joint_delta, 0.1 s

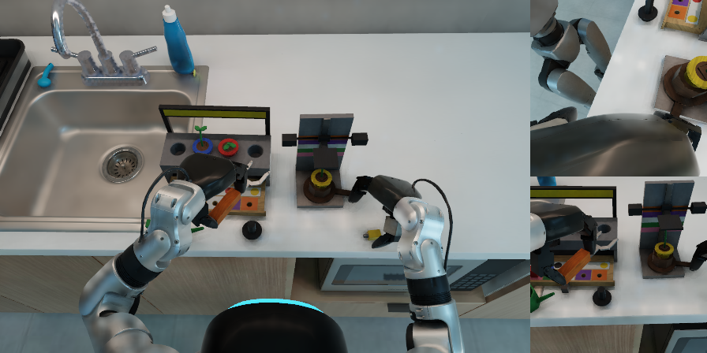R joints -23 -34 4 -2 -37 18 51, 316 -159 39, -27 58 -76, 93 35 -7, 92, tips -44 27 119, -49 131 116, -61 44 48. L joints -38 44 -27 -29 39 39 -58, 298 89 121, -22 -38 -90, 84 -54 2, 67, tips 43 46 124, 46 123 118, 60 45 47. Camera 2 -2 722, 51 4 -86, 5 -100 -2

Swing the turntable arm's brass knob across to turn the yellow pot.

R480501497537502495492504t500500500i500499500 L500500500500500500500487t500500500i500501500
